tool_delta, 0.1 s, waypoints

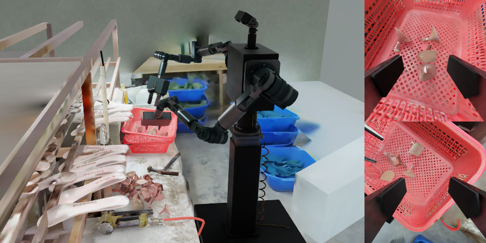R -175 671 2158, -28 94 -21, -62 0 79, 64. L -165 756 1973, -23 69 68, 97 9 22, 64. Camera 882, 0 34 94, 100 0 0

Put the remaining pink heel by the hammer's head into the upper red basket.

R501501499500500500499 L504501497501500499501
